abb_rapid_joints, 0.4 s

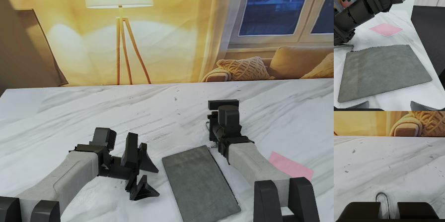R joints 4 145 114 3 2 1, 669 -181 25, 88 3 -48, 3 -100 0, 1. L joints -6 128 97 -40 66 68, 449 34 56, 3 -92 -39, -100 -5 3, 74. Camera 102 -7 696, 71 0 -70, -2 -100 -2
T_ROB_R: MoveAbsJ [3.9,145.3,114.1,2.5,1.8,1.0], vmax, fine, tool0;
T_ROB_R: g_MoveTo 0.6;
T_ROB_L: MoveAbsJ [-6.3,128.5,96.9,-39.6,66.0,67.7], vmax, fine, tool0;
T_ROB_L: g_MoveTo 74.0;

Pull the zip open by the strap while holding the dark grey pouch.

T_ROB_R: MoveAbsJ [1.7,141.8,110.2,-0.4,2.5,1.7], vmax, fine, tool0;
T_ROB_R: g_MoveTo 0.0;
T_ROB_L: MoveAbsJ [-6.7,129.7,100.8,-43.0,66.2,69.1], vmax, fine, tool0;
